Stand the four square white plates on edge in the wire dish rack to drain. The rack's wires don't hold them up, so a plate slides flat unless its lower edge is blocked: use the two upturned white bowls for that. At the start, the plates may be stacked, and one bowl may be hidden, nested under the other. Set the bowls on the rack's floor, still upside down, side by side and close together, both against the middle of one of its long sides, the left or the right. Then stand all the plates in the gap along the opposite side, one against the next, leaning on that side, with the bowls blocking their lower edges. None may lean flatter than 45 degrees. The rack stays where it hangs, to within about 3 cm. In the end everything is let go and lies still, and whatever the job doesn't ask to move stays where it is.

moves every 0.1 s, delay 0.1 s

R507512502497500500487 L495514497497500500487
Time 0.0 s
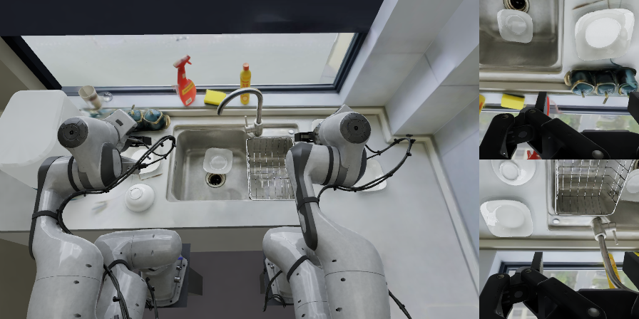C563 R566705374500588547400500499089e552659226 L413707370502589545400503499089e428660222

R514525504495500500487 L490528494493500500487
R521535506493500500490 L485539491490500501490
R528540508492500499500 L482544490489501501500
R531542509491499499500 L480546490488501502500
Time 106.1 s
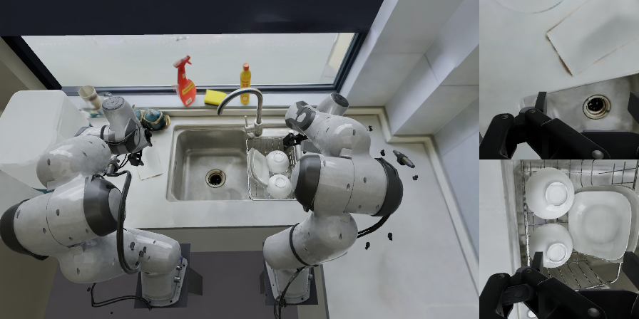C563 R564766394471596497404471500088e558635302 L405760386500600500524500597089e419633285

R524486498
R523487500502498500500
R521488501
R519490501
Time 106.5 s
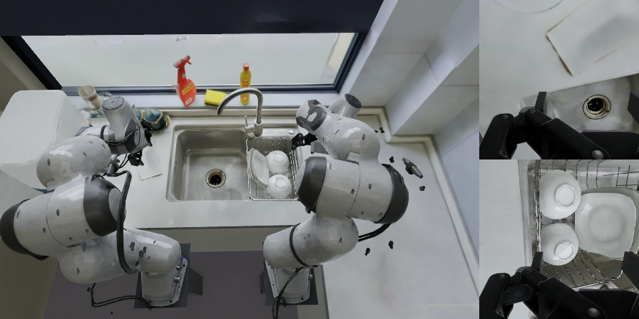C563 R570763393470595498405470500088e559634300 L405760386500600500524500597089e419633285

R516491501501498500500
R514491502
R514491502
R513491502
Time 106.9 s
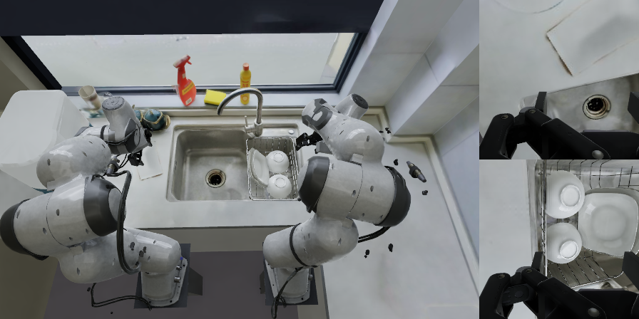C563 R574762393469595499405469500088e560634300 L405760386500600500524500597089e419633285

R514492502
R511493502
R509494502
R506495503
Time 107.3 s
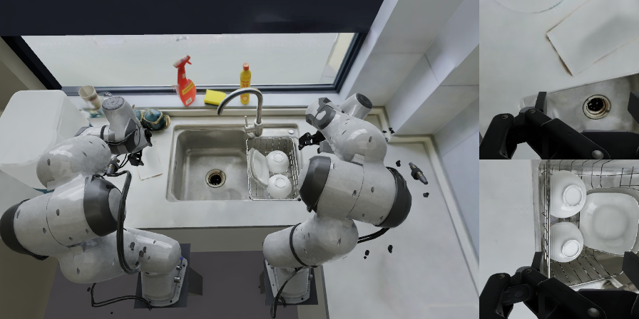C563 R576761393468595499405468500088e560634299 L405760386500600500524500597089e419633285

R505495503
R505495503
R505496503
R503497502
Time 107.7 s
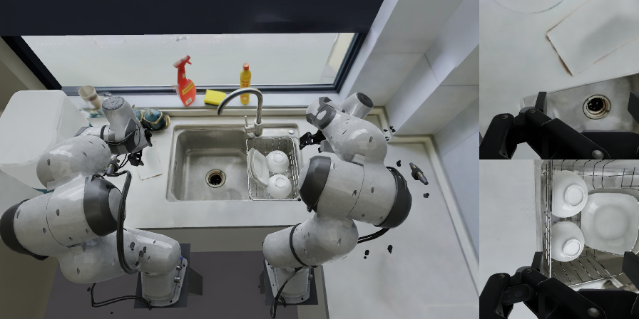C563 R577760393469595499405469499088e560634299 L405760386500600500524500597089e419633285

hold
hold
hold
hold
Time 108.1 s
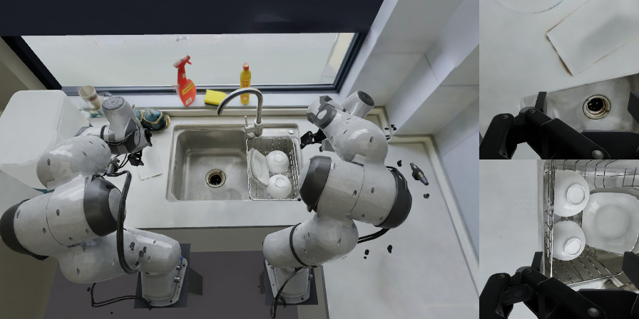C563 R577760394470595499405469498088e560634299 L405760386500600500524500597089e419633285

hold
hold
hold
hold
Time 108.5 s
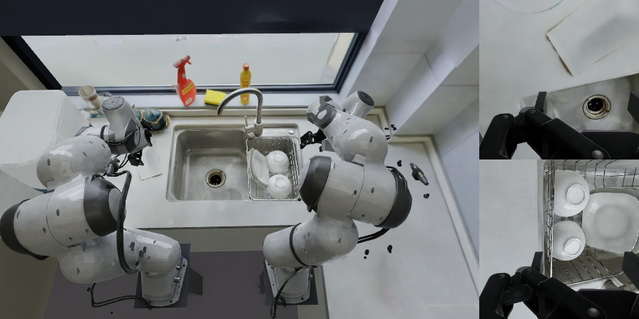C563 R577760394470595499405469498088e560634299 L405760386500600500524500597089e419633285

hold
hold
hold
hold
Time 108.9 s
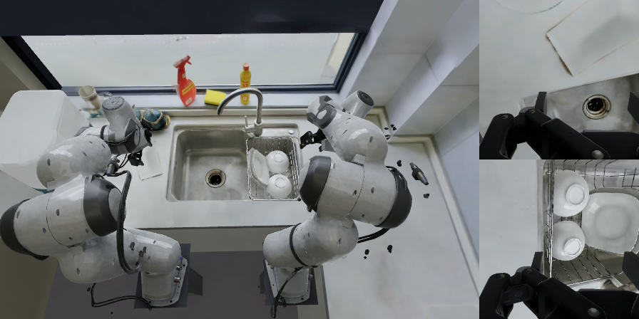C563 R577760394469595499405469498088e560634299 L405760386500600500524500597089e419633285

hold
hold
hold
hold
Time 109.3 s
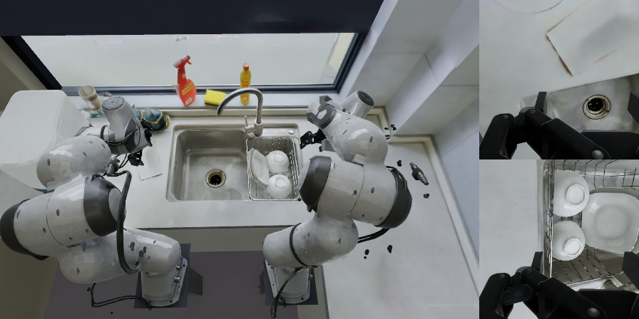C563 R577760394469595499405469498088e560634299 L405760386500600500524500597089e419633285

done
